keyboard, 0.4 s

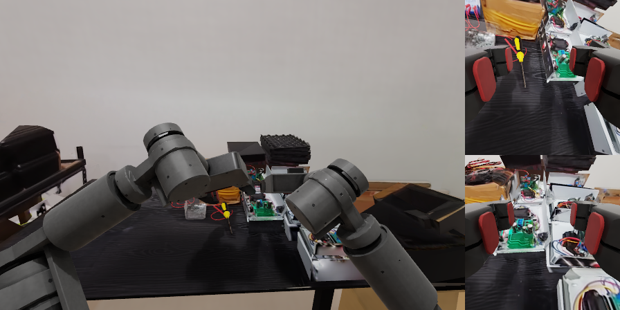R 186 324 721, 2 44 90, 100 -4 0, 106. L 8 341 692, 26 58 77, 95 -29 -10, 106. Base. Camera 518, 1 28 96, 100 -3 0

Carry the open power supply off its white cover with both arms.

B 16 -11 0.0
